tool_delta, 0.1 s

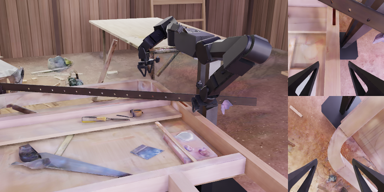R 21 658 2254, 14 99 -7, -39 -1 -92, 89. L 291 670 1637, -20 82 54, 94 -1 35, 77. Camera 785, 0 34 94, 100 0 0

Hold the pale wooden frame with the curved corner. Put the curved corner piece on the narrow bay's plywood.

R505496503502502502501 L500500499501500500501
